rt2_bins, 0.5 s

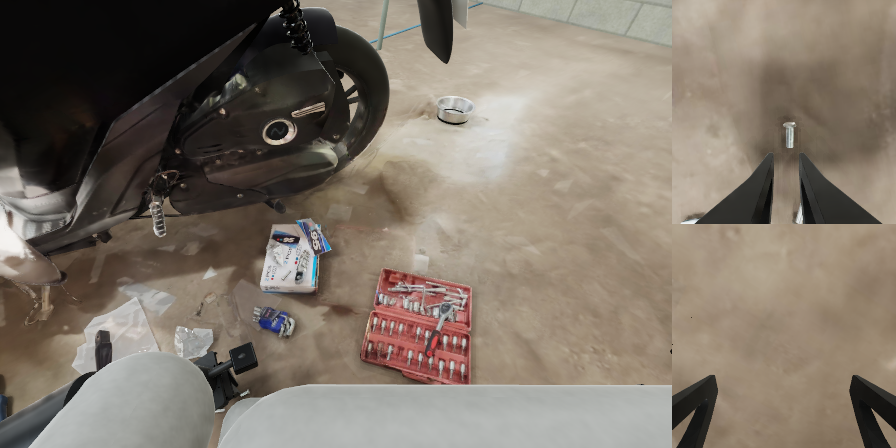R 217 -491 111, 24 -10 -97, -34 -94 1, 85. L 288 266 39, 19 -35 -92, -90 -43 -2, 16. Base. Camera 63 60 752, 70 0 -72, 0 -100 0

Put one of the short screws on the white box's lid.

0 128 128 128 128 128 128 12 128 124 115 126 128 130 210 128 128 128
